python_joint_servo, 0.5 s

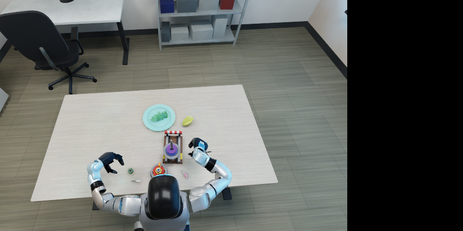R joints -55 -63 40 -25 47 81 -33, 311 -154 151, 14 74 -66, 96 -25 -8, 38, tips -56 59 113, -53 105 120, -62 49 36. L joints -20 49 17 30 5 -36 -58, 240 263 143, -35 -47 -81, 82 -57 -3, 42, tips 4 55 125, 4 107 131, 42 42 54. Camera -154 -32 1215, 56 -3 -83, -7 -100 -1
right.servo_j([-0.960, -1.108, 0.702, -0.434, 0.816, 1.410, -0.572])
right.gripper.move(0.038)
right.move_thumb(-0.056, 0.059, 0.113)
right.move_index(-0.053, 0.105, 0.120)
right.move_middle(-0.062, 0.049, 0.036)
left.servo_j([-0.354, 0.857, 0.304, 0.525, 0.087, -0.623, -1.019])
left.gripper.move(0.042)
left.move_thumb(0.004, 0.055, 0.125)
left.move_index(0.004, 0.107, 0.131)
left.move_middle(0.042, 0.042, 0.054)

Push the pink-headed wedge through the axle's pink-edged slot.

right.servo_j([-0.600, -1.320, 0.566, -0.565, 0.993, 1.185, -0.789])
right.gripper.move(0.034)
left.gripper.move(0.048)
left.move_thumb(0.004, 0.056, 0.125)
left.move_index(0.004, 0.106, 0.131)
